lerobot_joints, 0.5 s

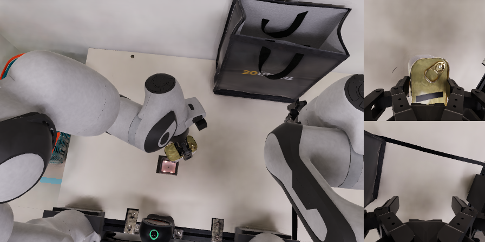R joints 2 -32 -4 -170 -3 137 31, 309 -293 450, -1 0 -100, -97 -24 1, 85. L joints -2 23 -35 -147 -12 159 -12, 291 -17 248, -27 -18 -95, -80 -51 32, 56. Camera 122 -35 1221, 25 3 -97, 11 -99 0
{"right_j1.pos": 1.7, "right_j2.pos": -31.8, "right_j3.pos": -4.0, "right_j4.pos": -169.5, "right_j5.pos": -2.8, "right_j6.pos": 137.5, "right_j7.pos": 31.2, "right_grip.pos": 100, "left_j1.pos": -2.0, "left_j2.pos": 23.4, "left_j3.pos": -34.9, "left_j4.pos": -146.7, "left_j5.pos": -12.0, "left_j6.pos": 158.8, "left_j7.pos": -11.7, "left_grip.pos": 66}

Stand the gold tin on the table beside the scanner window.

{"right_j1.pos": 2.8, "right_j2.pos": -22.7, "right_j3.pos": -5.7, "right_j4.pos": -173.2, "right_j5.pos": -4.0, "right_j6.pos": 150.6, "right_j7.pos": 26.2, "right_grip.pos": 100, "left_j1.pos": -13.0, "left_j2.pos": 32.2, "left_j3.pos": -29.4, "left_j4.pos": -138.3, "left_j5.pos": -4.1, "left_j6.pos": 158.4, "left_j7.pos": -15.6, "left_grip.pos": 20}
